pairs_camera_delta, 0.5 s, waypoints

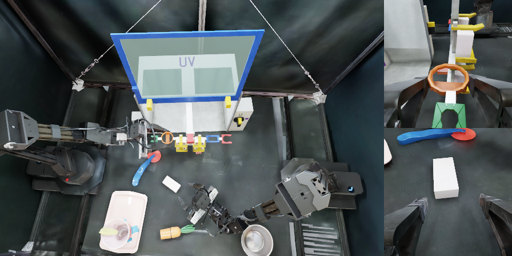R -26 257 936, -72 -39 57, 63 -72 30, 61. L -93 40 895, 96 3 28, 7 94 -34, 45. Camera 1000, 1 -39 -92

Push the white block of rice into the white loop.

R: position x=-9 y=+2 z=-4 rotation rx=-1.9 ry=-1.8 rz=-3.0 grip=+1 | L: grip=-45
